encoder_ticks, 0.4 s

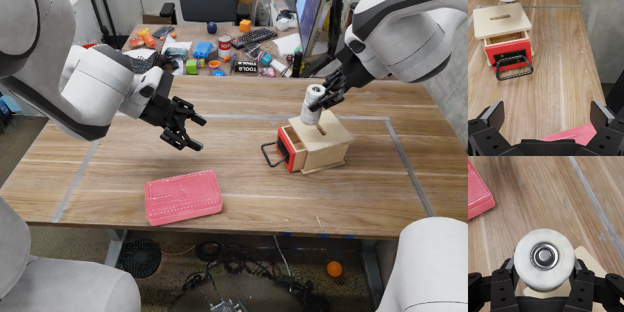R joints 78 -18 -80 -135 26 140 -138, 534 -188 259, 19 55 -81, 95 -31 1, 46. L joints -3 1 6 -141 -63 118 91, 450 105 208, 0 -79 -61, -100 -1 0, 85. Camera -100 5 734, 67 2 -74, 3 -100 0
2936,1839,1139,507,2340,3641,473,46,2011,2055,2113,442,1332,3386,3079,85

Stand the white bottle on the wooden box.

3130,1852,922,560,2354,3678,505,35,2013,2055,2113,442,1334,3383,3080,85
